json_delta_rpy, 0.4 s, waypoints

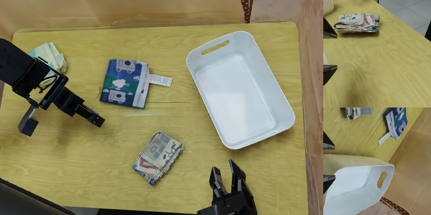R 232 -166 140, 77 44 -45, 62 -65 43, 41. L 236 215 107, -14 -61 -78, 19 76 -63, 43. Camera 202 -126 871, 16 22 -96, 37 -92 -15

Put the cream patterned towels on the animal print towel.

{"right": {"position": {"x": -18.7, "y": 39.8, "z": -23.2}, "rotation": {"roll": -16.6, "pitch": -7.6, "yaw": 26.1}, "grip": 0.37}, "left": {"position": {"x": 2.1, "y": 25.5, "z": 2.4}, "rotation": {"roll": -1.1, "pitch": 0.9, "yaw": 1.5}, "grip": 0.42}}
